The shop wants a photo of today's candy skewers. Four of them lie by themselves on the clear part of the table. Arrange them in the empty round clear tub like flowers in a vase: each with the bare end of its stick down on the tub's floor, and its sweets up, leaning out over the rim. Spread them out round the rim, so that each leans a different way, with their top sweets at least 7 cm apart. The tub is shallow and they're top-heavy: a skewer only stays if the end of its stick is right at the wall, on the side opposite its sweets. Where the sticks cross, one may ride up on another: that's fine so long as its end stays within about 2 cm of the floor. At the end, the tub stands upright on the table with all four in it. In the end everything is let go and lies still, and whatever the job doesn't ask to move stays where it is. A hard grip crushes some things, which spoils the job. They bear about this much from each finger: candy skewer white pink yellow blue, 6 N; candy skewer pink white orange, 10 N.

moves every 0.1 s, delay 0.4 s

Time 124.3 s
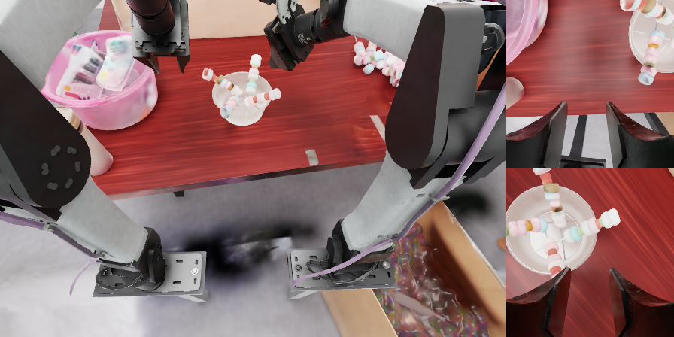C560 R512599385438559552554483583042 L456588361488587548599508509042

R514493494495504497500
R513494495495504497500
R513494495496504497500
R514493495496504497500
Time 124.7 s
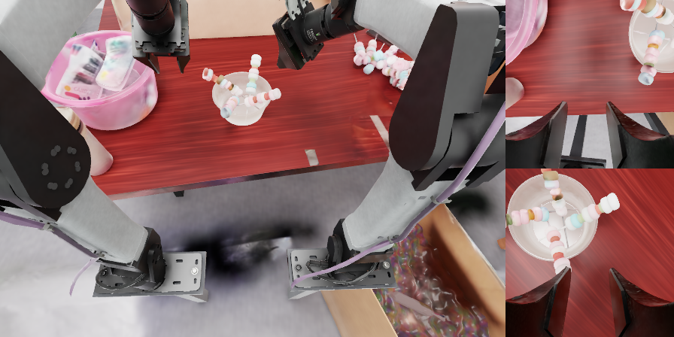C560 R517598383441563551557488581042 L456588361488587548599508509042

R514493496496504497500
R511493497497503497500
R509494497498503497500
R507497497498502497500
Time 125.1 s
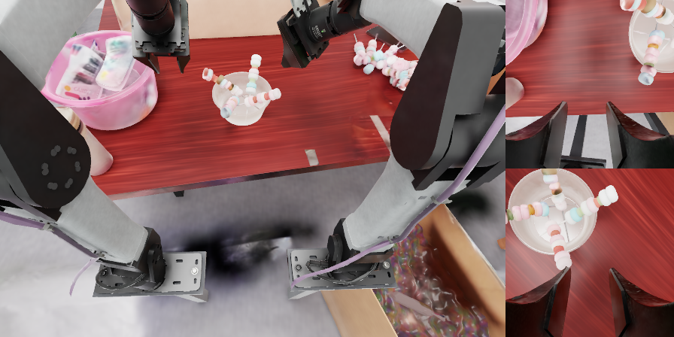C560 R519597382442564550559491580042 L456588361488587548599508509042

R507497497498502497500
R506497498498502497500
R506497498498502497500
R506496499
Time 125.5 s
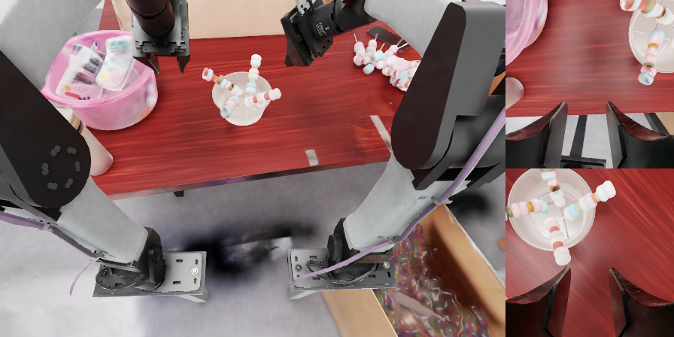C560 R520596381443565550560491580042 L456588361488587548599508509042

R504498499
R503500499
hold
hold
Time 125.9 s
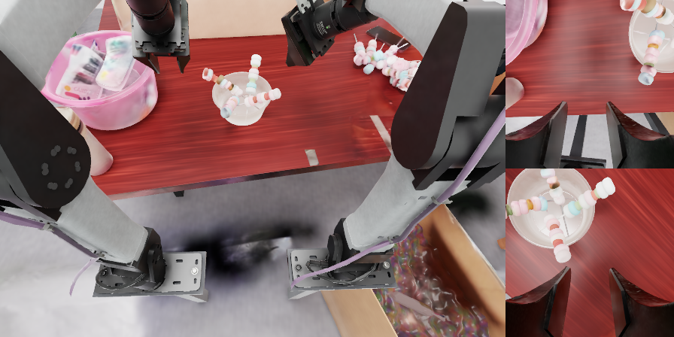C560 R521595381445567550561491579042 L456588361488587548599508509042

hold
hold
hold
hold
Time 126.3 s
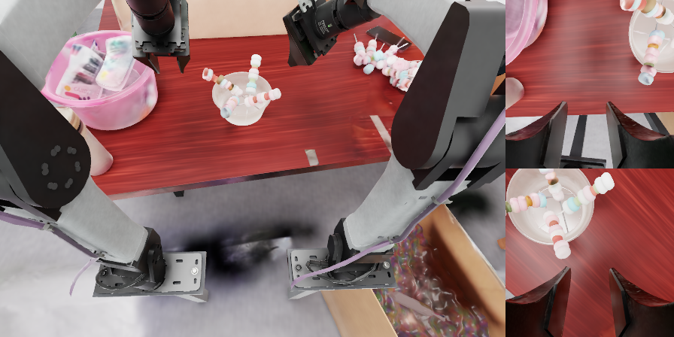C560 R522595380446568549561492579042 L456588361488587548599508509042

hold
hold
hold
hold
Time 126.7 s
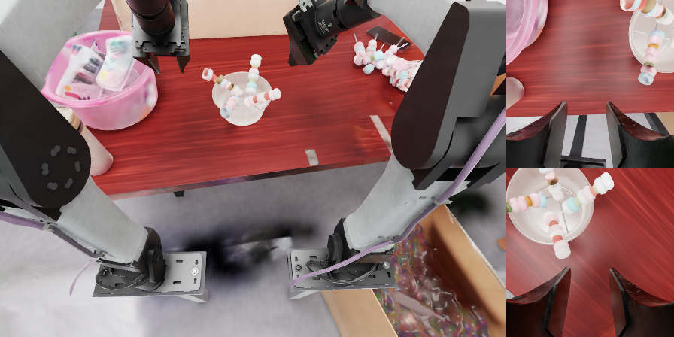C560 R522595381446568550561492579042 L456588361488587548599508509042

hold
hold
hold
hold
